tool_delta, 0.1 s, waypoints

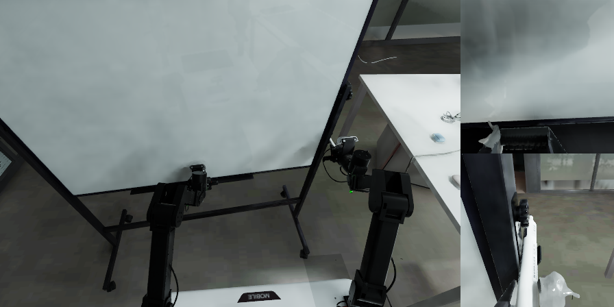R 447 762 745, -14 15 98, 99 1 14, 14. L -176 921 682, -12 60 79, 99 1 14, 36. Camera 872, -2 73 68, 100 3 0

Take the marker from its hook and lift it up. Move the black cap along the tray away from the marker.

R503499473501502500486 L505565493501501499489
